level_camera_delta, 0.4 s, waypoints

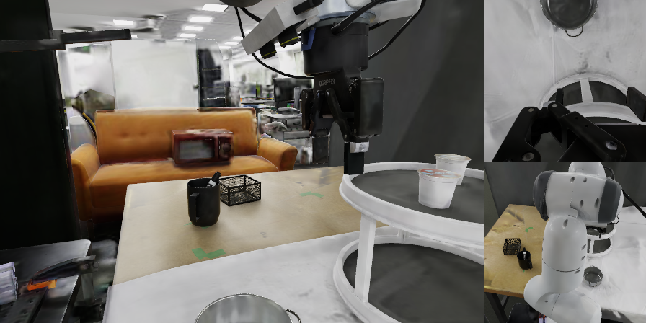R 118 95 377, 5 100 -6, -23 7 97, 76. Camera 331, 0 23 97, 100 0 0

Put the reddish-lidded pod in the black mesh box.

R631453519507497506501
